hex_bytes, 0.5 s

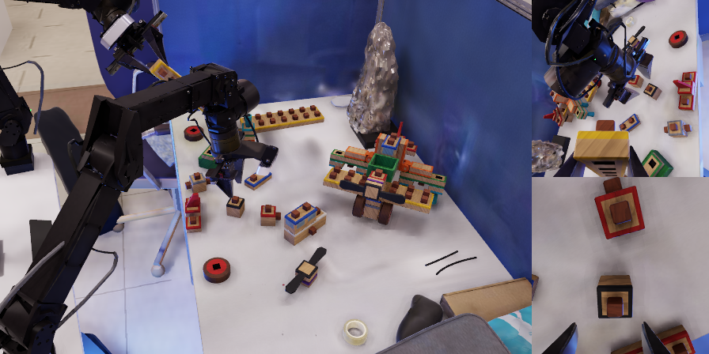R -65 667 800, 14 99 -5, -30 -1 -95, 46. L -217 464 933, 67 45 -59, -70 63 -32, 31. Camera 740, 0 63 78, 100 0 0

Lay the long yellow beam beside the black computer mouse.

8197EE7C08358008057A0800800800800800800FFF
